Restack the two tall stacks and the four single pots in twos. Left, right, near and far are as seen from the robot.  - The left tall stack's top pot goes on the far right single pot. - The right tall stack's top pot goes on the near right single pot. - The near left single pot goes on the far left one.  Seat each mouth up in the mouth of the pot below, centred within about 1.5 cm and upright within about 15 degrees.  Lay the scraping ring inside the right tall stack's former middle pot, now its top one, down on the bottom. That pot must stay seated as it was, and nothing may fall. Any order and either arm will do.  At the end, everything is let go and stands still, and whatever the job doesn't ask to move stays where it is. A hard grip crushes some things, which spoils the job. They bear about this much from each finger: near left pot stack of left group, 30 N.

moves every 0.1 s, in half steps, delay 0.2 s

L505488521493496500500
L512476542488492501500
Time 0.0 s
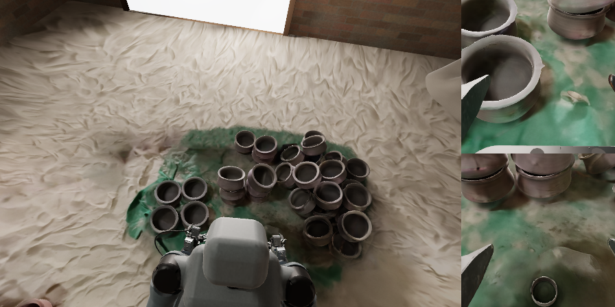C556 R560849346493558581600501508101e575774201 L461849355519557580597500476102e423776215

L523454564490490500491e499562559
L524456566487490499491e498570577
L524458559493494500494
L522458560492492498493
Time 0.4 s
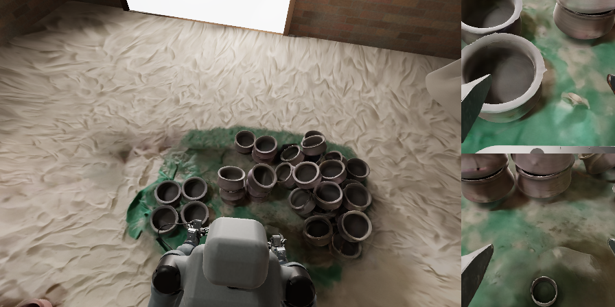C556 R560849346493558581600501508101e575774201 L463846363514566574599499483097e423784223

L522464560487490499494e329522692
L516466555486496505500e348508698
L521464558485496506494e401506701
L520458567485492506495e453510688
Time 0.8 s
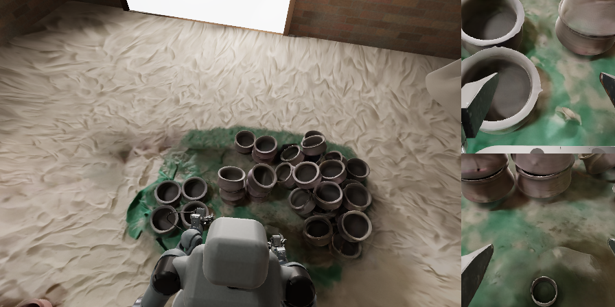C556 R560849346493558581600501508101e575774201 L466840374510571570599496490089e411793246

L518462561492494503500
L518464561491494501493
L518472558484490501494e518502631
L512464562491492501500
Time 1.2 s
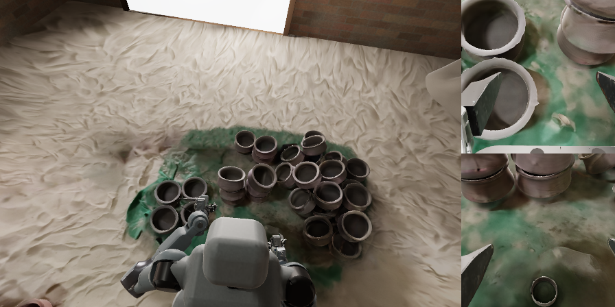C556 R560849346493558581600501508101e575774201 L470833384505579561600497496083e401795279

L515468560491492501494
L517470559487490502494e451390678
L514468559490490502500e434360675
L492468566490490510494e467366645
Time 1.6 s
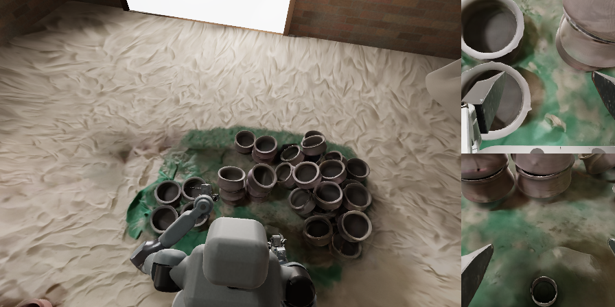C556 R560849346493558581600501508101e575774201 L475828394502585553600496503076e404792303

L511474565486492505495
L500478553493494505500
L504486551492492503495e519444560
L513492554486490500495e534438569
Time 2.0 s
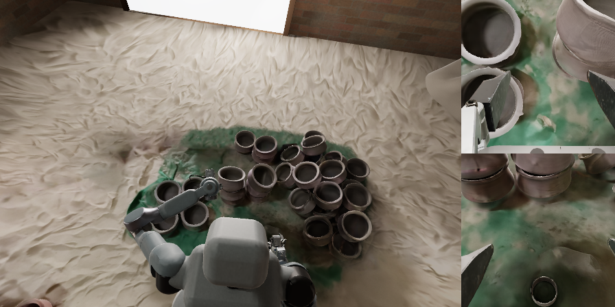C556 R560849346493558581600501508101e575774201 L477822406497589545600498509069e399768333

L512488577487488502494
L510496578487488502500
L513508571485488503500e559460557
L509512569488488504500e558456552
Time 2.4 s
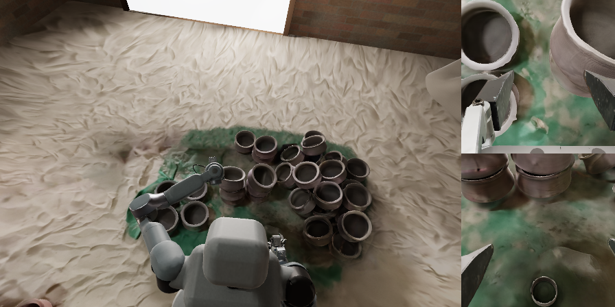C556 R560849346493558581600501508101e575774201 L481820418495593536599500515063e406759345

L500508546492492503500
L498512536494494502500
L505516535494494502500e533468526
L508514533494494502500e534460528
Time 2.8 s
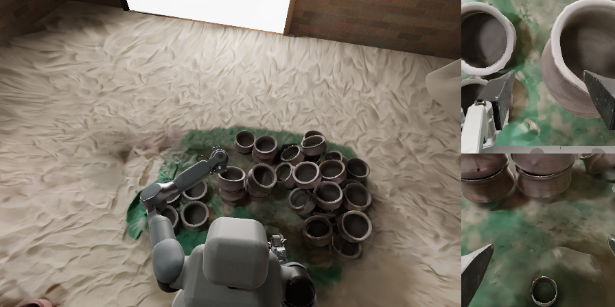C556 R560849346493558581600501508101e575774201 L483821429492596528598502521062e416752354

L497508534497496502500
L498510526496498501500
L500512517e519474514
L503508515498496501500e515468514
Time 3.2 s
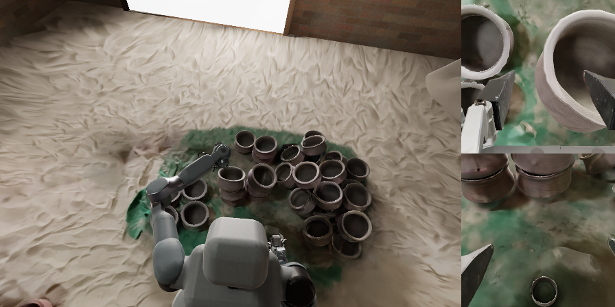C556 R560849346493558581600501508101e575774201 L485824435491597524597503523062e422747358

L496506515
L500506514498498501500
L502508513
L501506512497498499500e513484508
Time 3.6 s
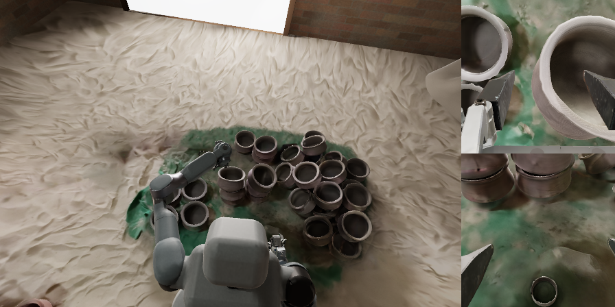C556 R560849346493558581600501508101e575774201 L486826438490597522597504525062e426744360

L499504506e506484505
L493498505
hold
hold
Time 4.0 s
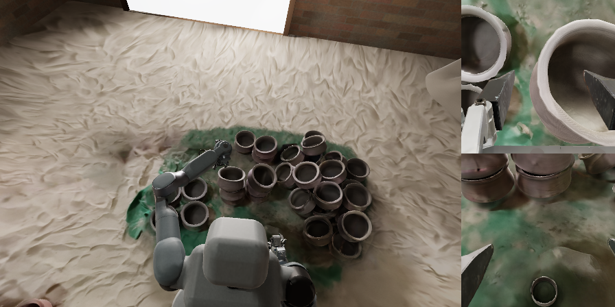C556 R560849346493558581600501508101e575774201 L486826439490597521597504525062e428742361

hold
L499520496
L499540491
L498556490
L495556493497500499500
L496534498
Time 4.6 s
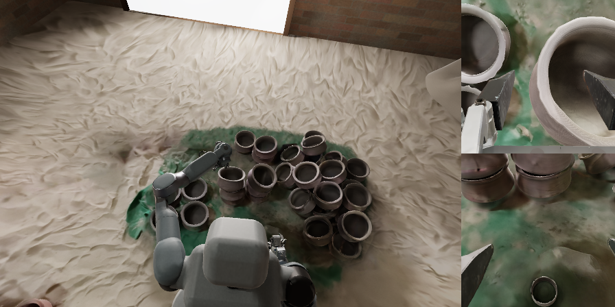C556 R560849346493558581600501508101e575774201 L486831439490597521597504525062e428744361

L493528500
L497530502
L494534499
L494526499
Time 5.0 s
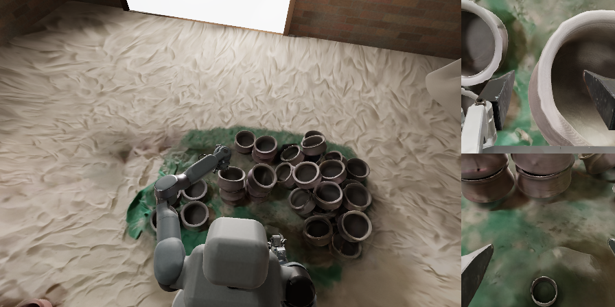C556 R560849346493558581600501508101e575774201 L486838438491597520597504525062e429747360

L497520499
L497518499
L497518499
L496516501
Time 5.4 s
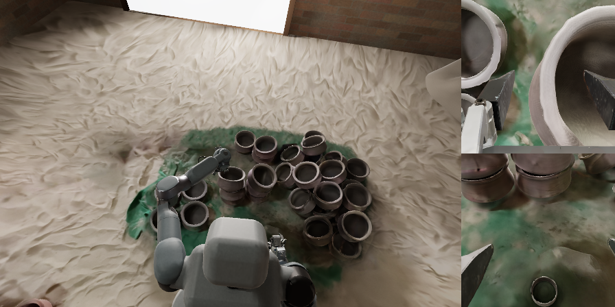C556 R560849346493558581600501508101e575774201 L485843438491598520597504525062e430749360

L497516499
L497514499
L497508499500500500460
L498504501500498500460
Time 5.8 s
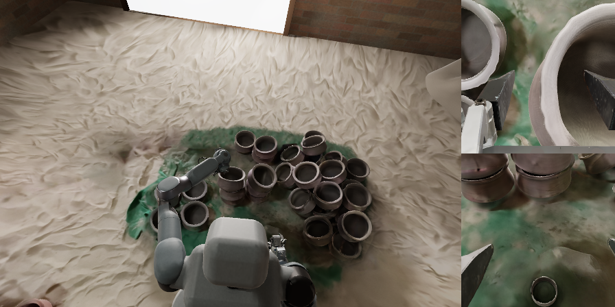C556 R560849346493558581600501508101e575774201 L485846438491598520597504525062e430750360

L500502500500498500460e505492504
L500502500500500500468
L498498501501500502479
L497498502501500502483
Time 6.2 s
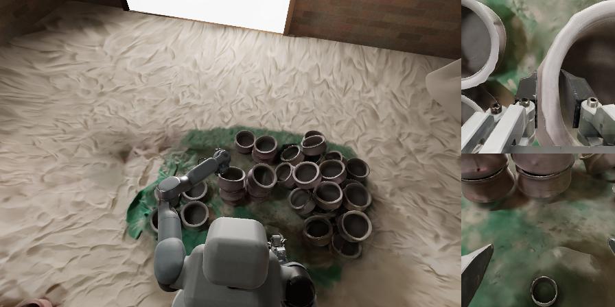C556 R560849346493558581600501508101e575774201 L485847438491598520597504525019e431750360

L497498502500500500483
L498500501500500500483
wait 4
L498486501
L498474501
L499452503
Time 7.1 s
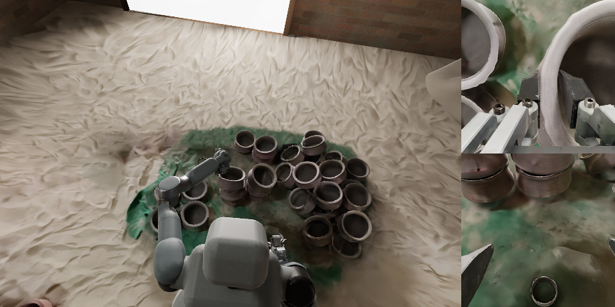C556 R560849346493558581600501508101e575774201 L485847438491598520597504525018e430749360

L502438503
L482420505506500498485
L467406506511500495486
L439416503517502496489
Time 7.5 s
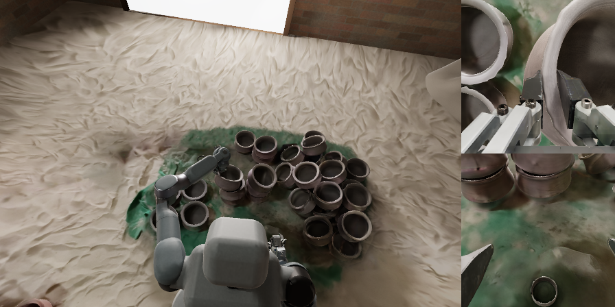C556 R560849346493558581600501508101e575774201 L483838437490598519597505525013e426745360

L430430500520502494490
L438452495519504492490
L446466496517504493492
L449482497517504493492
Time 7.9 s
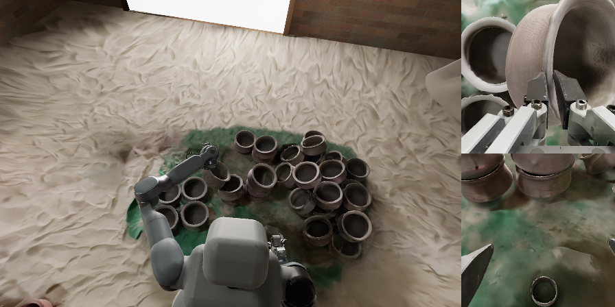C556 R560849346493558581600501508101e575774201 L468825438492595530596500526009e409740353

L449494497517502493492
L448510495515502494494
L449530489514504495500
L446540486514502495500
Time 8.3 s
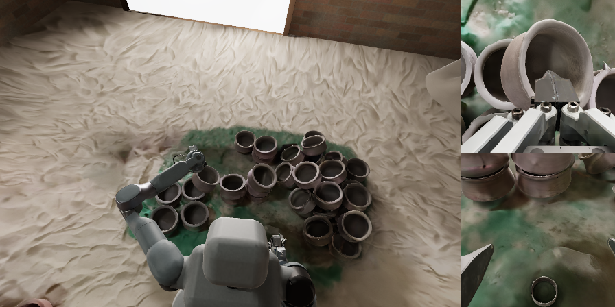C556 R560849346493558581600501508101e575774201 L454821438496591542597493525000e394738344

L500500500500500500500
L500500500500500500500
L506492513508502497500
L480512492
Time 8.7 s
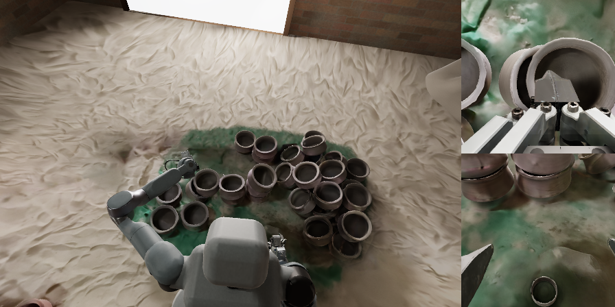C556 R560849346493558581600501508101e575774201 L447825438497588547597491524000e387739337

L511506495
L510502498
L508502497
L508502497
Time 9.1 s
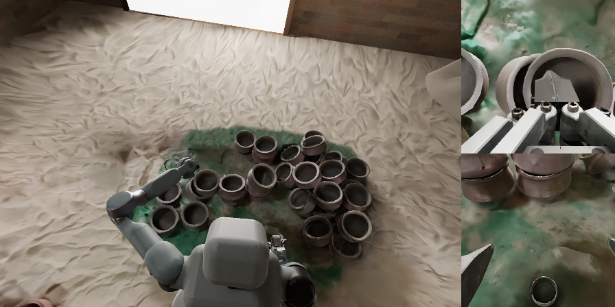C556 R560849346493558581600501508101e575774201 L445825439496587549596490525000e387739337

L508502497
L505502497
hold
hold
